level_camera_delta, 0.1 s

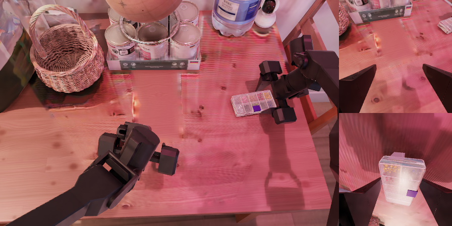R 282 756 449, -35 93 14, 18 22 -96, 64. L -61 681 280, 17 69 70, 97 0 -24, 86. Camera 788, 0 88 47, 100 0 0

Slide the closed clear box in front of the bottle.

R499504500500500500495 L500500500500500500500
